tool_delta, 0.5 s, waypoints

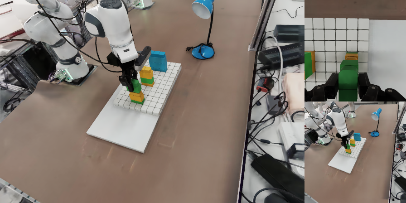R -158 573 602, 0 100 -1, -36 -1 -93, 31. Camera 722, -9 75 65, 99 12 0

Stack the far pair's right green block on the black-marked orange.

R503502506500500499469
